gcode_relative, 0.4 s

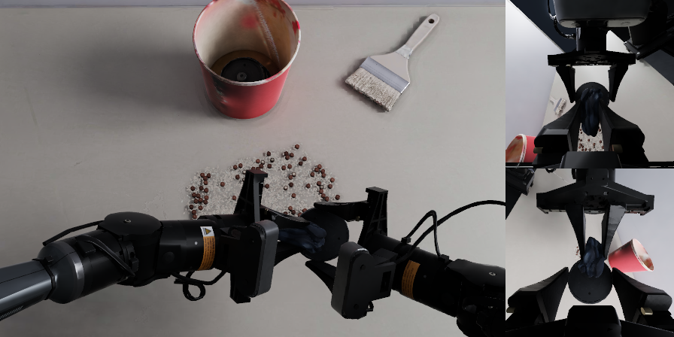R 203 -93 154, 47 71 -52, 81 -12 57, 74. L 198 -59 175, 19 -86 -47, -81 13 -57, 25. Camera -2 -8 850, 40 1 -92, 0 -100 -1

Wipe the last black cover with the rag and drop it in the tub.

T1 G91 G1 X0.0 Y0.0 Z0.0 A0.0 B0.0 C0.0 S31.9
T2 G91 G1 X-0.4 Y-7.0 Z-0.6 A-0.4 B-0.2 C-0.5 S0.0
